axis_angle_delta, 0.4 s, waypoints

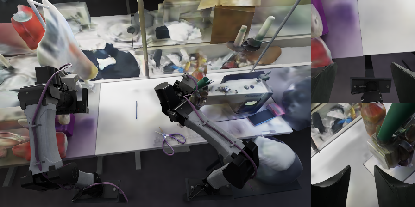R 386 -144 290, 84 -47 -28, -53 -82 -22, 38. L 280 326 306, 48 0 -88, 2 -100 1, 87. Camera -89 -13 901, 56 -1 -83, -2 -100 -1

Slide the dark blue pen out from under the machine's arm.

right position: 1.5 12.5 -10.0; rotation: -0.08 0.65 0.76 23.0
left position: 0.0 0.0 0.0
